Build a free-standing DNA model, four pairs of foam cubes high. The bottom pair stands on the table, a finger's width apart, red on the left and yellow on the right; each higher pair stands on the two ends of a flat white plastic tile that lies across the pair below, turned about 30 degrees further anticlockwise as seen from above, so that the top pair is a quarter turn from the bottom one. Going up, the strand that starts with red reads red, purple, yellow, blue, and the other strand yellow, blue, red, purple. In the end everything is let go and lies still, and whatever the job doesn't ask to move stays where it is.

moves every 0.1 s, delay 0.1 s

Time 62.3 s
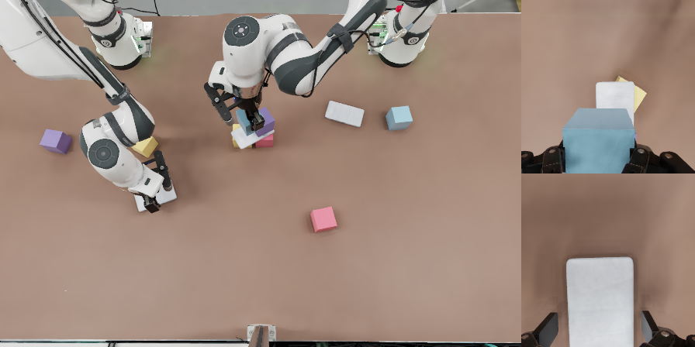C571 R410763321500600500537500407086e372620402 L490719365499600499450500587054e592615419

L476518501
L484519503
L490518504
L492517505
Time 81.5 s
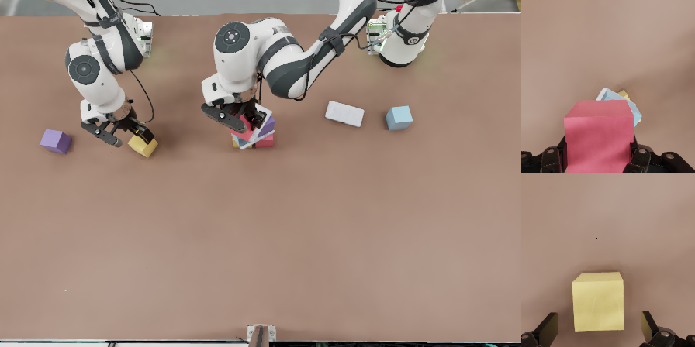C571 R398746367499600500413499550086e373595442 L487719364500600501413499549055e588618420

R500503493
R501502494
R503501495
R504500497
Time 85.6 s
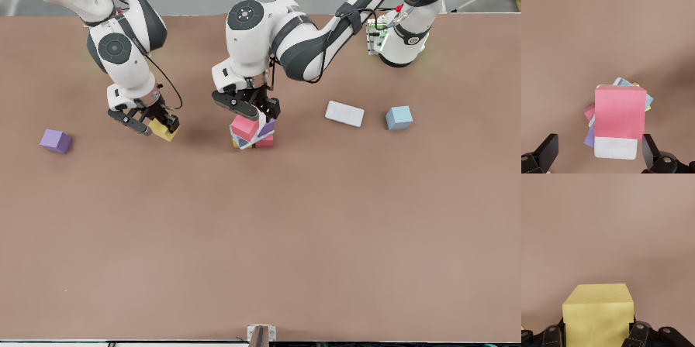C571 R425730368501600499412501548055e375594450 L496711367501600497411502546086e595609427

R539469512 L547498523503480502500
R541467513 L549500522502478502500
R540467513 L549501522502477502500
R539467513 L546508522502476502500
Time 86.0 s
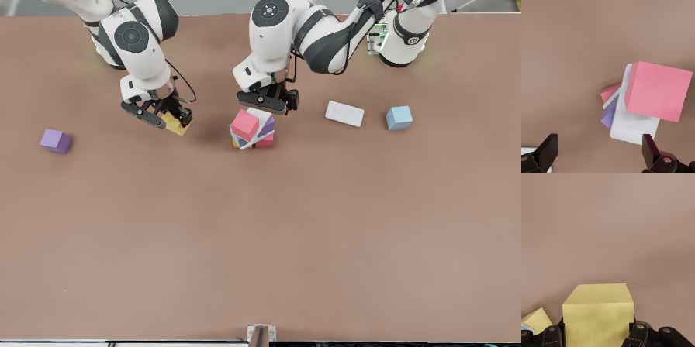C571 R437723370500600499412501548055e376594451 L509712371501600499404502527086e602603433

R538468512 L543514522502476502500
R538468512 L540520521501476502500
R539469511 L538523520501477502500
R539470511 L537523519501477502500
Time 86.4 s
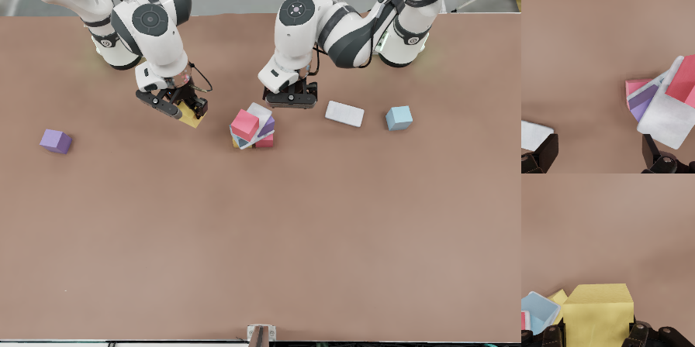C571 R449715373501600499412501548055e378594452 L521718376502600499400502504086e608598440

R540471510 L537522518502477502500
R541474510 L537521517502476502500
R542476509502502501490 L536521516501476502500
R544481508502502501490 L536520516501476502500
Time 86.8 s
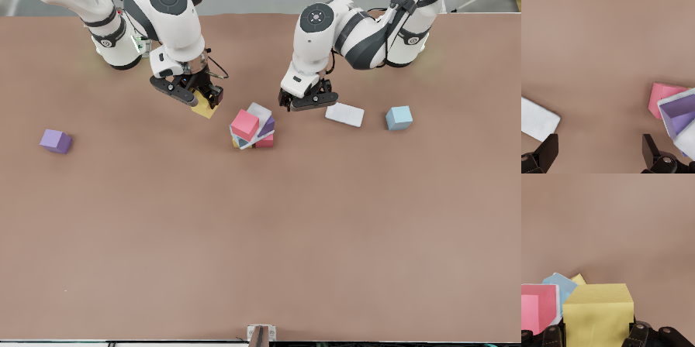C571 R460706376501600499412502548055e379594453 L533727380502600499402501480086e611597444

R546486507502503502490 L535520517501476502500
R547492507502503502490 L535520517501476502500
R548496507501503503490 L535520516500476502500
R548500506500503503490 L536520515500477502500
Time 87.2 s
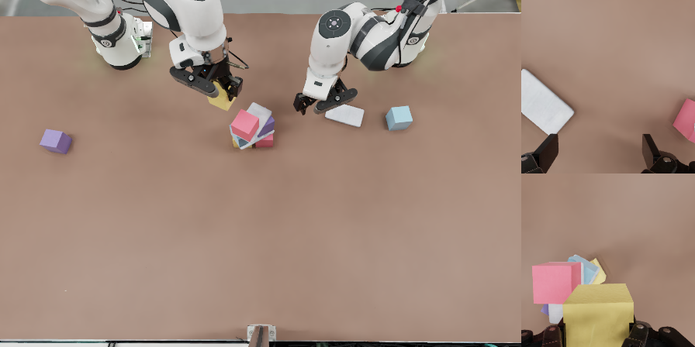C571 R474701379503600500412502548055e384595449 L543735385501600500410501457086e614596446

R547501504500502504490 L536520515500477501500
R545502503499502504490 L536520514500476501500
R544503501499502504490 L535520514500476501500
R535509499498502504490 L534520513500476501500
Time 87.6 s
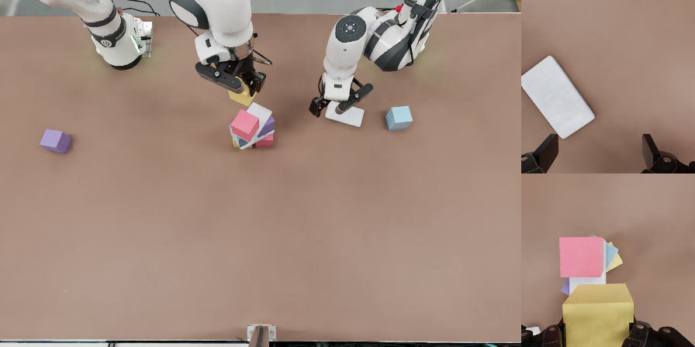C571 R489701382504600502412502548055e390598443 L554743389501600500422501437086e615595447

R526514498498502504490 L533520512500476501500
R514518496498503504490 L528516509500476501500
R507519495498503504490 L523513506500477501500
R503519494497502504490 L517510504500477501500
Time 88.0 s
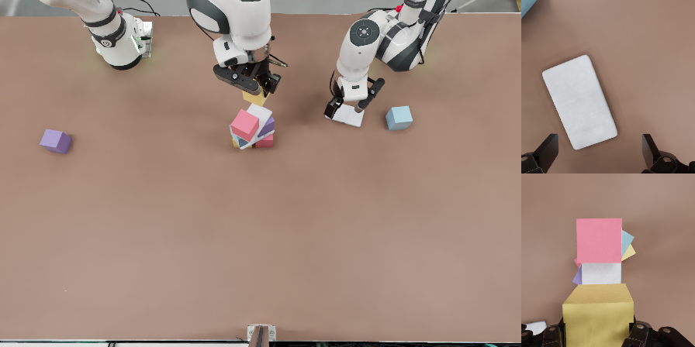C571 R497706383503600503412501548055e396602439 L564750393501600500440501420086e616595446

R503519494496502503490 L514509503500477501500
R503520495496502502490 L513510502500479501500
R502520496496502502490 L512511502500482501500
R501522496496502502490 L511514501500487500500
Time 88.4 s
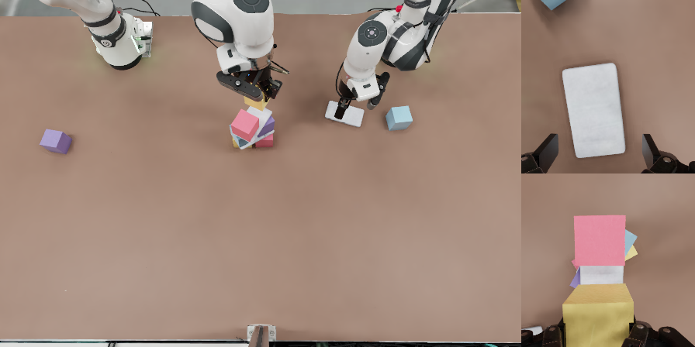C571 R497711383502600504412500548055e398604436 L569753395500600500459500409086e616595446

R499522496496502502490 L510516501500491500500
R498517497496502502490 L506514500501495500500
R497514497496502503490 L503515499
R497511497496502503490 L502515498
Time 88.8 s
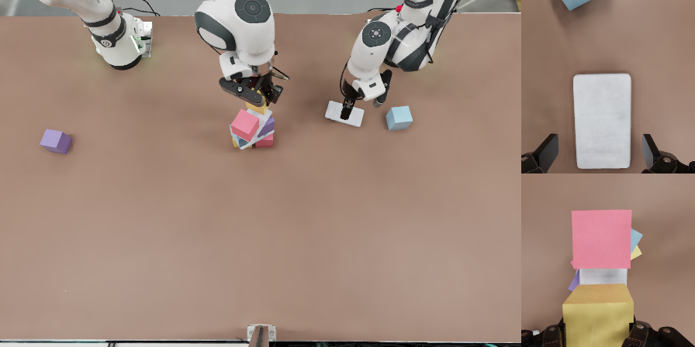C571 R498716383502600504412500548055e399605434 L572756396500600499467500406086e616596444

R497510497495502502490 L501515497
R498509496495502502490 L501513497
R497508497495502502490 L500513497
R497506497496502502490 L500513497
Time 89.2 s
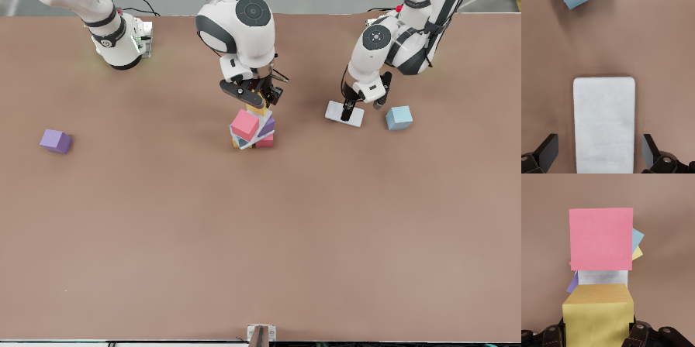C571 R498718383502600504412500548055e400606434 L573759397500600500468500405086e615597441

R497504497496502502490 L499513497
R497503497496502503490 L498511497
R497503497496502503490 L497509497
R497503497496502503490 L496506497
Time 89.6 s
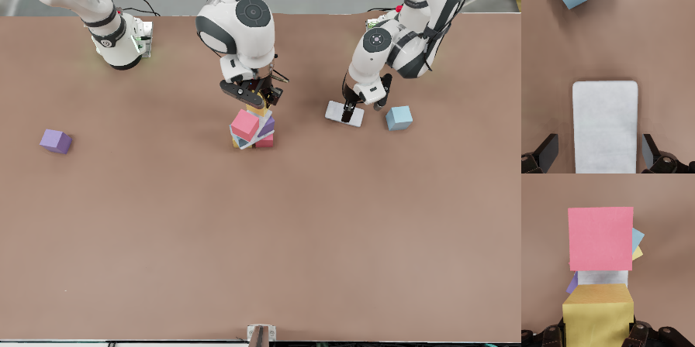C571 R498719383502600503413500549055e400606434 L574761397500600500468500405086e614598438

R498503498497501502490 L496505496
R498502498 L495504496
R498501498 L495504496
R499500498 L495504496
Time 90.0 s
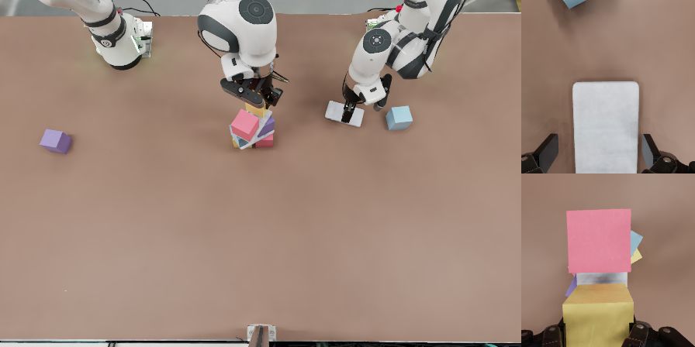C571 R498720382500600501413499549055e401606434 L574762397500600500468500405086e614598437

L496503497
L498503498
hold
hold
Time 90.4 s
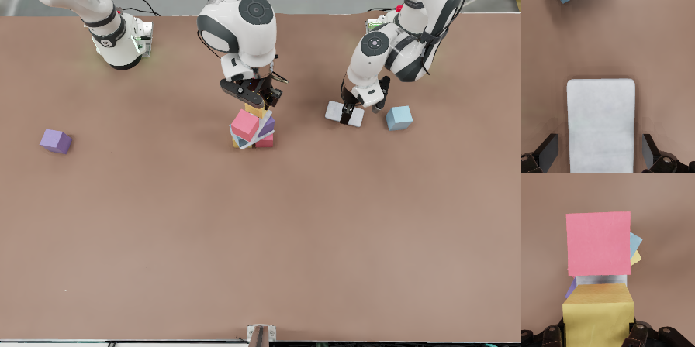C571 R497720382500600500413499550055e401606434 L573763396500600501468501405086e613599436

hold
L500498501
L500498501
L500498501
L501498500
L501498500
L501498500
L501498500
R498505498 L501500499
R497510496 L502502498
R496514494 L502505499
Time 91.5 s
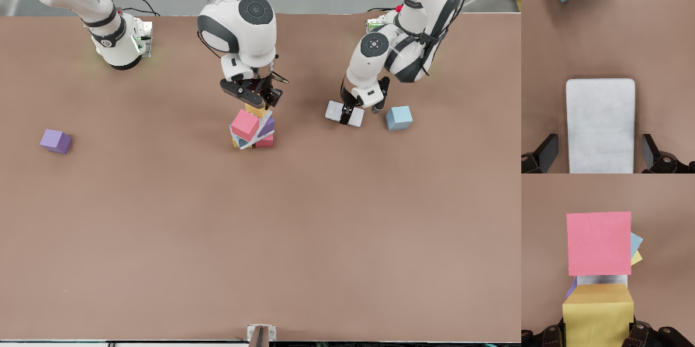C571 R497720382500600500413500550055e401606434 L573763396500600501468501405086e613599435

R495516492500501500490 L501507499
R496512493 L500509501
R498508495 L499510502
R499503497 L499510503
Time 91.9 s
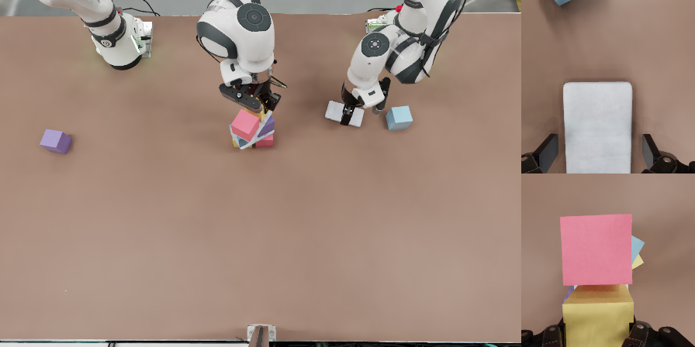C571 R496723380500600500413500550055e401607433 L574764395500600500468500405086e613599435

R499501497 L499508502
R499500497 L499507501
R499500497 L499506501
R499500497 L499505500
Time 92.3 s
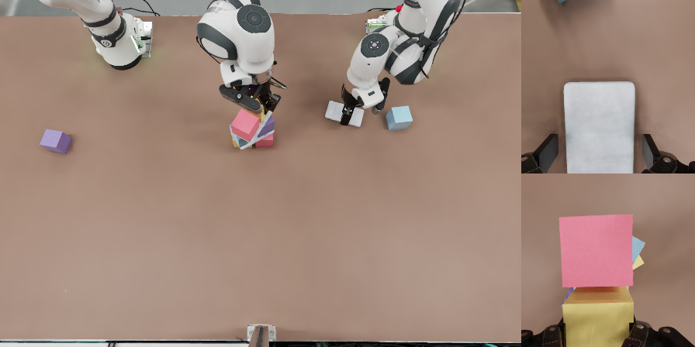C571 R496724380500600500413500550055e401607433 L574765395500600500468500405086e612600434

R499500498 L499505500
L499504500
L499502499
R500501499500500500532 L499501499500500500493
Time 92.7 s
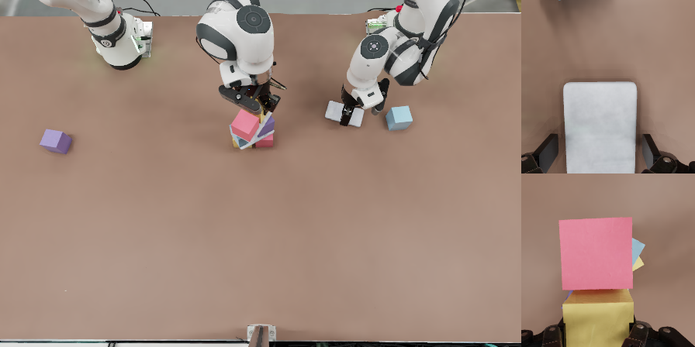C571 R496724380500600500414500550055e401607433 L574766396500600500468501405086e611600432

R501502500500500500532 L499500499499500500493
R501502501500500500532 L500499500499500500490
R501502501500500500524
R501495501500500500511 L501499501500500500494
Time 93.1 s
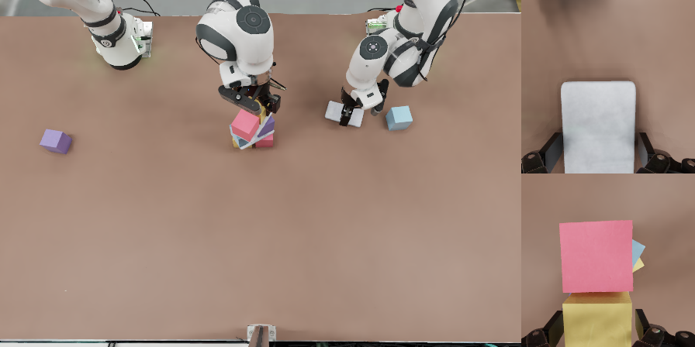C571 R496724379500600500414500550081e401607433 L573766395500600500468500405077e611601432

R501487501
R499472501 L501499500500500500494
R496459502 L502499501500500500495
R494463504 L502499501500500500495
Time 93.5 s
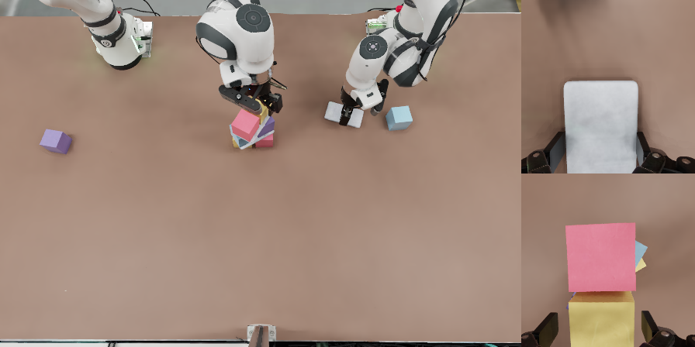C571 R497722378501600499414501550086e401606433 L573766395500600500468500405073e611601432

R480467505 L502500501500500500460
R468475506 L502500501500500500460
R456484506503498501500 L501493501500500500460
R447490508504497501500 L500486501
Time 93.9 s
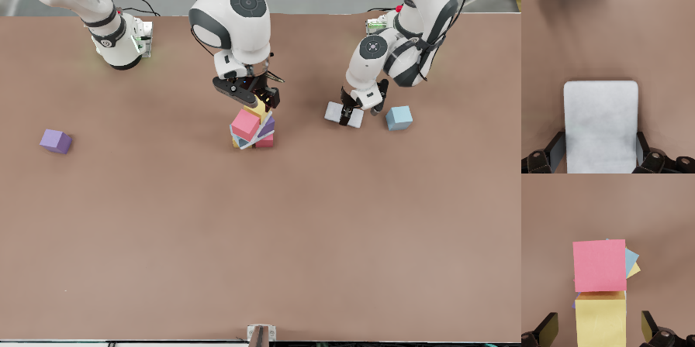C571 R493713376500600497414502551086e397603436 L573766395500600500468500405073e611600432

R443493510504496500500 L494473499
R443494511504496499500 L490461497500501500490
R450494510503496498500 L484452493500504499490
R455495510502496498500 L480448490499507499490
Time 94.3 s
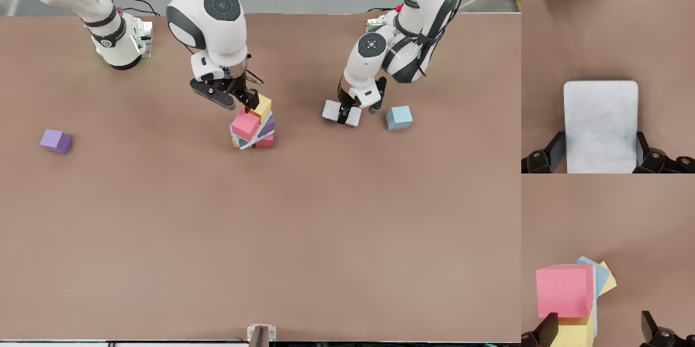C571 R478712375498600498413499549086e390599441 L570762395499600501469500405073e612599436

R461496509502497497500 L477449490499508499490
R465498509502497497500 L475452491500510499490
R466499508502497497500 L473455493501511499490
R466500508502497497500 L470456494501513499490
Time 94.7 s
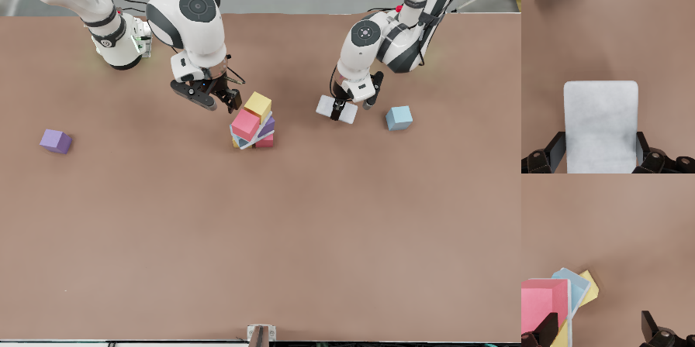C571 R467713375497600498412499548086e385596446 L562749391500600499462499407073e616595446

R476498508502497497500 L477467498502510500490
R476498508502497497500 L476467498502510500490
R475499508502497497500 L475465498502511500490
R471500507502497497500 L471460497502513500490
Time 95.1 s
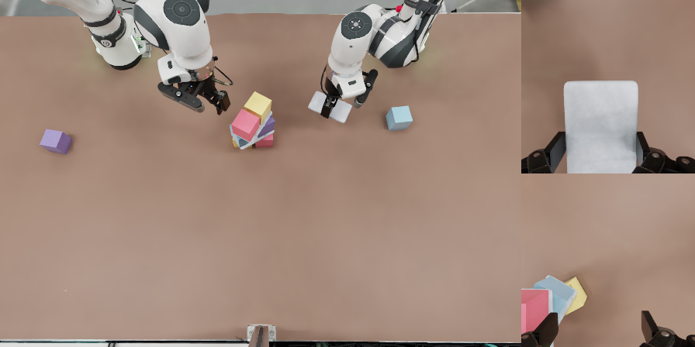C571 R459714375497600498411498546086e382595449 L555741388500600498453499412073e617594450

R477499507502498497500 L477467500502510500490
R476499507502498496500 L475465500502511500490
R475499507502497496500 L474464500502512500490
R471500506502497496500 L470459499503513501490
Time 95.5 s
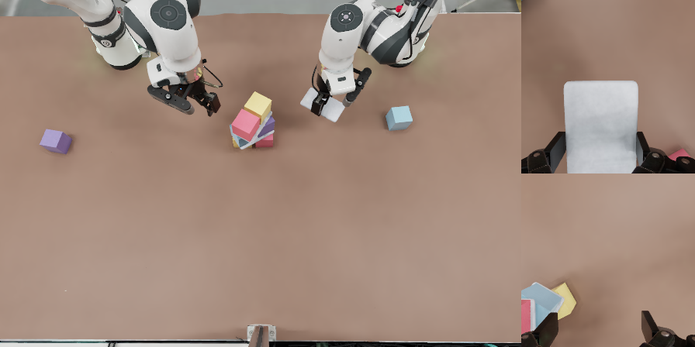C571 R452716375497600499411498545086e379594451 L547733386501600498445499417073e617594451

R477498506502498497500 L476466500503510501490
R476498506502498497500 L475465500503511501490
R475498507501497496500 L474464501503512500490
R472500506501497496500 L470461501503514500490
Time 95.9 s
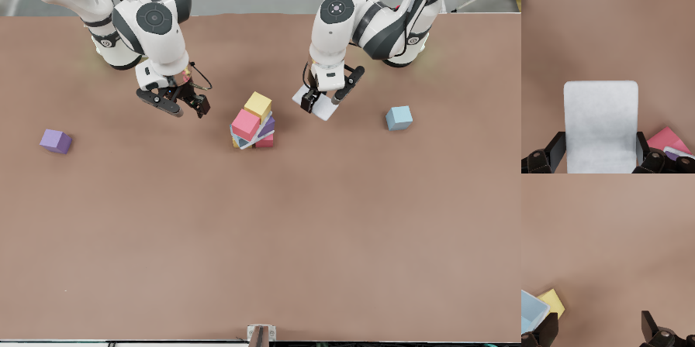C571 R444717374497600499410497544086e377593453 L540724383500600498437499422073e616594452

R464501506501497496500 L464460499503516500490
R459502506501497496500 L460462497503518500490
R468500506501497496500 L468473498503515500490
R467500506501497496500 L465484496503516500490
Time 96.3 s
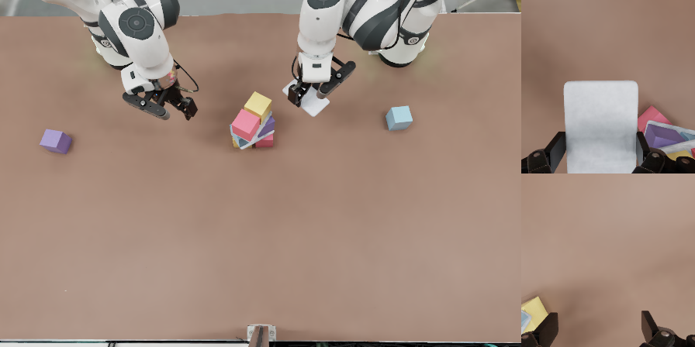C571 R434720373497600499409497542086e374593456 L531713382500600497427498432073e616594451

R465501506501497496500 L461492494503518499490
R459503506501497496500 L455496492503521498490
R455504505501497496500 L450498490503522498490
R453504505501496496500 L449498489504522498490
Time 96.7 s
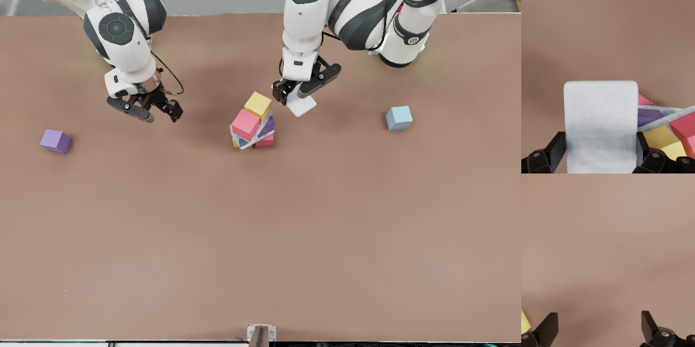C571 R423722373497600500408497540086e371592458 L521710380499600497417497444073e612596447

R454504505500496496500 L449499488504522499490
R454503504500496496500 L456498489504522499490
R454503504500496497500 L463497491503522499490
R454503504500496497500 L470496494503522498490
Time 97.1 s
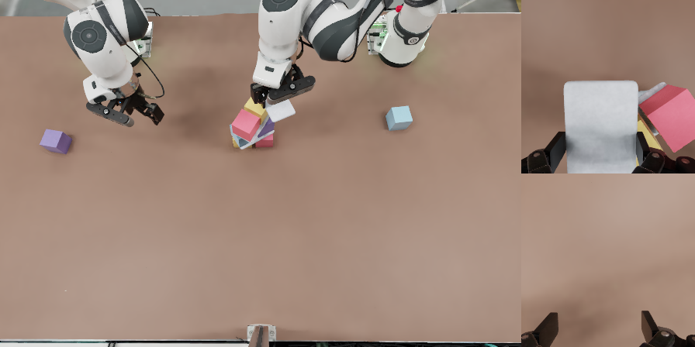C571 R408725372498600501407498538086e368592461 L508710376499600498408498461073e605600438

R454504503499496498500 L474495496502523498490
R453504502499496498500 L475495497502522498490
R452504502499495498500 L476495497502522499490
R452504502499495498500 L476496497502520499490
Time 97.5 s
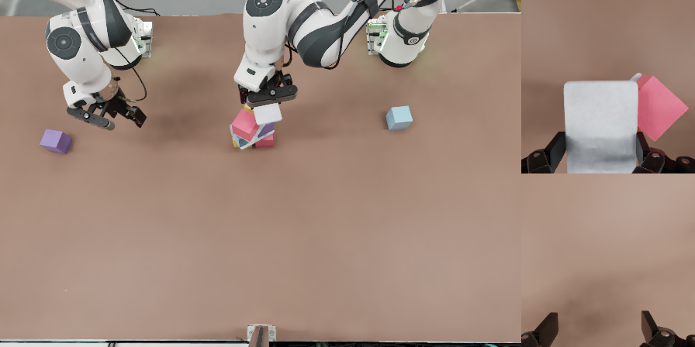C571 R394729372499600501407498536086e366592462 L502710374499600498402499481073e601604433

R452504502499495498500 L477498497502518499490
R453504502498495499500 L478501498503513499490
R453505502498495499500 L479504498503510499490
R454505501499495499500 L482507499503507499490
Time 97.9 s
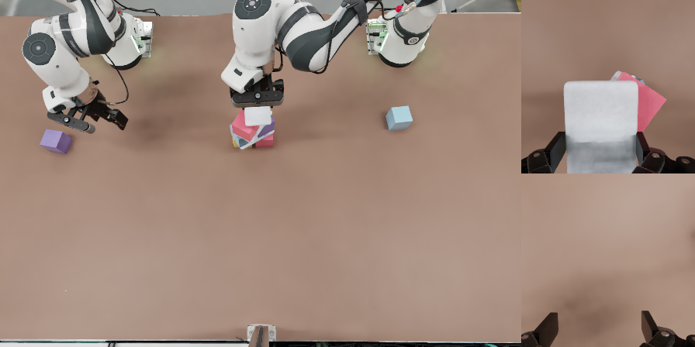C571 R380731371499600501406498533086e364592461 L496711372499600498400499494073e597607429

R454506501499495498500 L485509499502505499490
R453507500499495498500 L489506501502504499490
R453509499499495499500 L492501501502504499490
R453511499500495499500 L494497501502503499490
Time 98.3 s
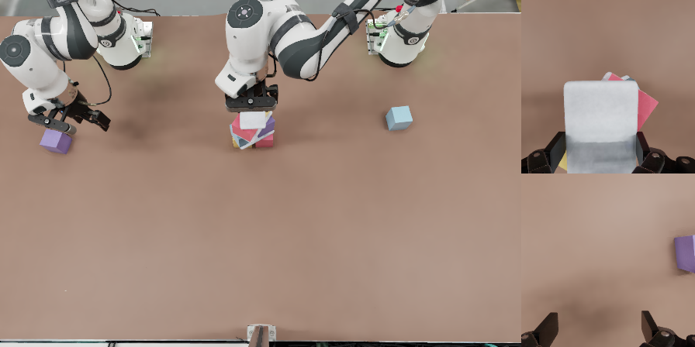C571 R365733371500600500405500530086e362592461 L493714372500600499400500497073e595609427

R453512499500495500500 L495495501501503499490
R453512498500495500500 L496494502501503499490
R452512497500496500500 L497495502502503499490
R451511495501496500500 L497496502502503499490
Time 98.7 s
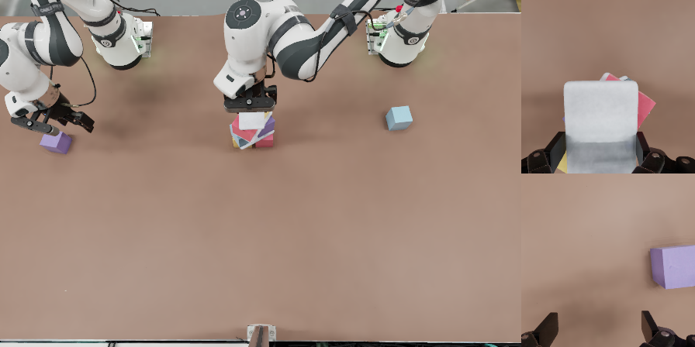C571 R352737371500600500404500527086e361592458 L492714371500600499400500498073e594610426

R451510494501496500500 L497498501
R457509493501495500500 L498500501
R464508493500496499500 L499501502
R472507494500496499500
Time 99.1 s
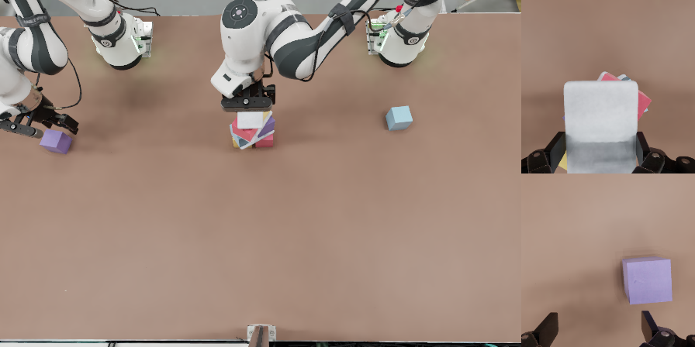C571 R338739370499600500403499524086e359593453 L492713372501600500400501500073e593611426

R477506494500496498500
R479505495500497498500
R480505495500497498500
R479505495500497498500
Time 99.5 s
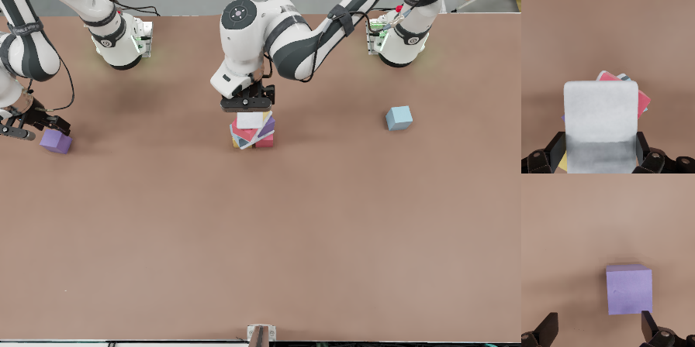C571 R331741370499600501402498521086e359594449 L492714372501600500400501500073e593611425

R480506495499497498500
R485505495
R487506496
R489507496
